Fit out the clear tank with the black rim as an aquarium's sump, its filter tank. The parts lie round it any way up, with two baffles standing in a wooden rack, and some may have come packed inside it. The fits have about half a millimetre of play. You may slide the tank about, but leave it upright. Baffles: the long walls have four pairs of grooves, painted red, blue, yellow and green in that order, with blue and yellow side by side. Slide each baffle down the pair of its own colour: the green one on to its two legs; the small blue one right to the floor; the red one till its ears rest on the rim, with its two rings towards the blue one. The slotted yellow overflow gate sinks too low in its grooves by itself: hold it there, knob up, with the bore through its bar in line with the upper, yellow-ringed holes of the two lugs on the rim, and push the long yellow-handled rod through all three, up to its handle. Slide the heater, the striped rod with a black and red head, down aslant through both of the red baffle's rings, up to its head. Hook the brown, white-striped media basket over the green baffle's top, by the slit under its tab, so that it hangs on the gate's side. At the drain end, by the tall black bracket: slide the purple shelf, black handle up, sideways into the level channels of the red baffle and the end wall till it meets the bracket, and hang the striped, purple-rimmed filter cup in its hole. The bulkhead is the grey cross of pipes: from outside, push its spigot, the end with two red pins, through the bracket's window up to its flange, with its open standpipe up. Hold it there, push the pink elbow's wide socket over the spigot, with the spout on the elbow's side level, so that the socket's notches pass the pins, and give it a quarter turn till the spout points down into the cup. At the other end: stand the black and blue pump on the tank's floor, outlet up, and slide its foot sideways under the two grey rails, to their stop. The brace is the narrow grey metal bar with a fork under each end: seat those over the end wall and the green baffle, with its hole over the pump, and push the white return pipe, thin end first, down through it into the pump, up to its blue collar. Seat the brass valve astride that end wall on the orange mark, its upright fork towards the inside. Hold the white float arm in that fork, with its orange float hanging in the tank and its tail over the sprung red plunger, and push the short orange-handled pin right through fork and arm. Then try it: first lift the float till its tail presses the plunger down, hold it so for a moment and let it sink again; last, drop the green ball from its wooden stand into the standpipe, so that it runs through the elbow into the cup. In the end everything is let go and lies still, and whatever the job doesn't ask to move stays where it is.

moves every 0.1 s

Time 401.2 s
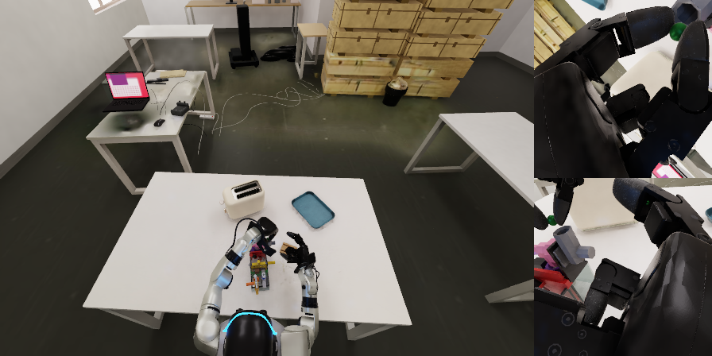C548 R521724356414458530531505595088e541743282 L502731364500600497420498440010e457712317

L505494501503501499494
L503493502503501499494
L504493501503501499494
L504493501503501499494
L504493501503501499494
L503494501502501498494
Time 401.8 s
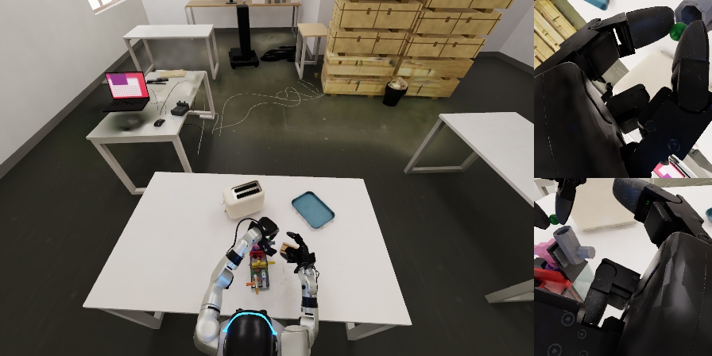C548 R521724356414458530531505595088e541743282 L503730365500600499420499441010e457712317

L502495501
L502497500
hold
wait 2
L500503500
L499506500
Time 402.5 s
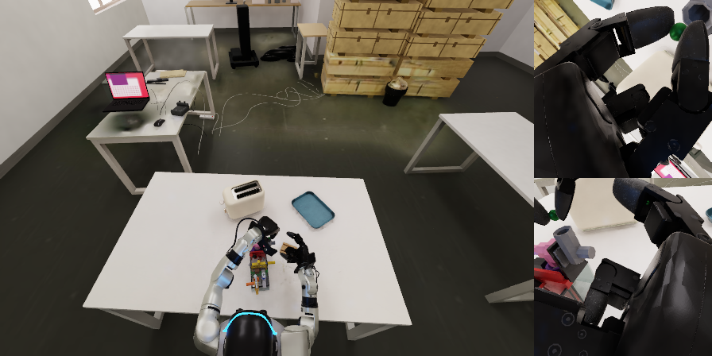C548 R521724356414458530531505595088e541743282 L503729365501600500419501441010e457712317

L499508500
L498510500499500501494
L499507500
L499505500
L498504500
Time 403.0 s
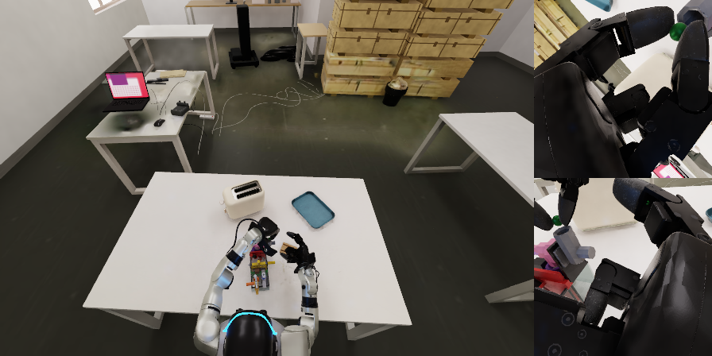C548 R521724356414458530531505595088e541743282 L503731365501600499419501441010e457713317

L498504500
L499503500
L499503500
L499503500
L499502499
hold
